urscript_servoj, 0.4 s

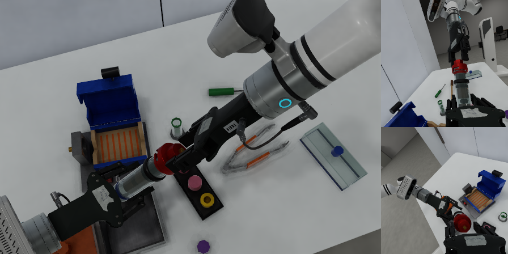R joints 50 83 -119 -88 -84 -62 178, 326 15 230, 1 67 -74, 71 -52 -46, 44. L joints -12 -99 106 50 -128 -72 133, 327 90 154, 30 -92 -25, -94 -25 -23, 34. Camera 170 53 679, 38 -12 -92, -30 -95 0
servoj([0.8664, 1.4536, -2.0832, -1.5439, -1.4668, -1.0864, 3.0989]) # right
rq_move(75) # right
servoj([-0.2169, -1.7327, 1.8434, 0.8775, -2.2385, -1.2527, 2.3285]) # left
rq_move(116) # left

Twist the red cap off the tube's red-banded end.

servoj([0.8689, 1.4695, -2.0927, -1.5319, -1.4780, -1.0756, 3.0974]) # right
rq_move(198) # right
rq_move(174) # left
